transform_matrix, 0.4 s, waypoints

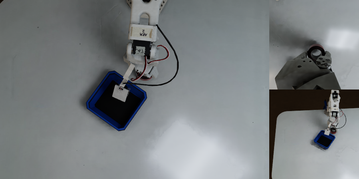R 185 -25 40, -3 -1 -100, 55 83 -3, 43. Camera 350 -40 688, -18 -1 -98, 7 100 -3
matrix: -0.835 0.550 -0.034 0.185 0.550 0.835 -0.013 -0.025 0.021 -0.030 -0.999 0.040; gripper: 0.043

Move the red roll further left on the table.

matrix: -0.873 0.488 -0.023 0.189 0.488 0.872 -0.017 -0.007 0.012 -0.026 -1.000 0.040; gripper: 0.000
